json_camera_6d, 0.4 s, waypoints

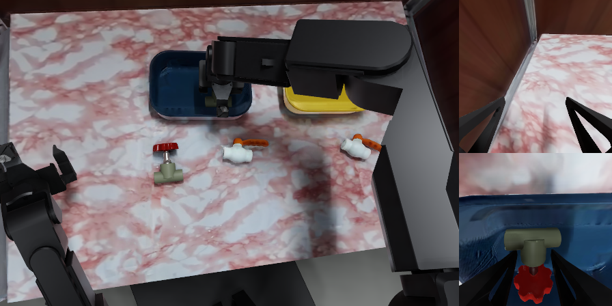R -28 -162 818, -12 21 97, -99 0 -12, 55. L -402 12 643, -46 -59 66, 89 -34 31, 99. Base. Camera 791, 12 -21 -97
{"right": {"position": [-0.028, -0.162, 0.818], "rotation": [0.022, 0.977, -0.211, -0.993, -0.004, -0.120], "gripper": 0.055}, "left": {"position": [-0.402, 0.012, 0.643], "rotation": [-0.042, -0.727, -0.685, 0.887, -0.343, 0.310], "gripper": 0.099}, "base": [0.000, 0.000, 0.000]}

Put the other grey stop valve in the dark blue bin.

{"right": {"position": [-0.028, -0.169, 0.739], "rotation": [0.026, 0.980, -0.199, -0.994, 0.004, -0.108], "gripper": 0.056}, "left": {"position": [-0.402, 0.012, 0.643], "rotation": [-0.044, -0.728, -0.684, 0.887, -0.343, 0.308], "gripper": 0.099}, "base": [0.000, 0.000, 0.000]}
